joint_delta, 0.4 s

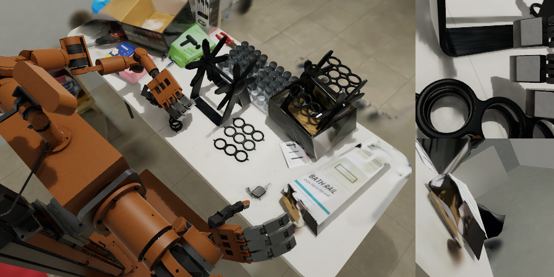R joints 99 -82 -141 -56 -114 128 151, 324 -423 133, 92 2 -39, -3 100 -1, 114, tips -129 -30 147, -226 -162 111, -203 -195 108, -176 -221 95. L joints -141 -72 -37 29 -132 -96 -38, 496 190 56, 40 11 -91, 50 -86 11, 44, tips -132 59 129, -148 118 120, -113 136 127, -88 160 116. Camera -16 -492 1150, 39 35 -85, 67 -74 0

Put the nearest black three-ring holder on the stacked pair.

R501498500499498499497500t500500500i501501501m501500501r500500500 L492469498424515472545499t500500500i499501499m500500500r500500500
